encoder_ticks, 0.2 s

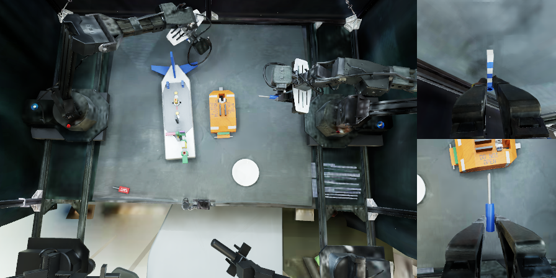R joints -10 -41 45 4 58 -9, 28 -224 212, 1 45 -89, 100 -4 0, 10. L joints 34 36 -10 25 65 67, 350 109 39, 31 20 -93, -70 71 -8, 6. Camera -248 -16 963, 18 0 -98, 3 -100 0
1929,1587,2555,2098,2709,1951,10,2431,2461,1933,2329,2792,2811,6

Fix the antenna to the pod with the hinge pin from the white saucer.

1861,1742,2590,2156,2555,1827,0,2379,2329,2069,2299,2648,2683,0
